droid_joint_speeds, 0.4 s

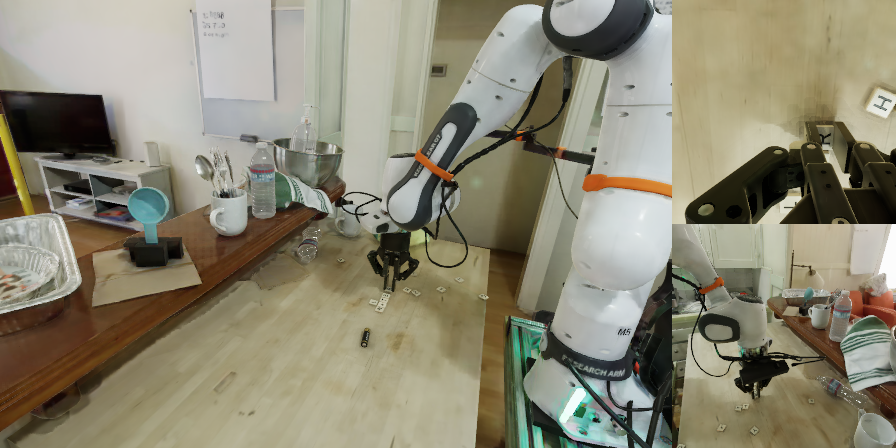R joints -21 5 -2 -153 -1 159 -113, 386 -165 20, 0 0 -100, -100 0 0, 17. Camera 224 637 525, 34 -86 -39, -92 -39 4

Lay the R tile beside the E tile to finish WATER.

[0.01, 0.00, 0.00, -0.01, 0.00, 0.01, 0.01, 1.00]
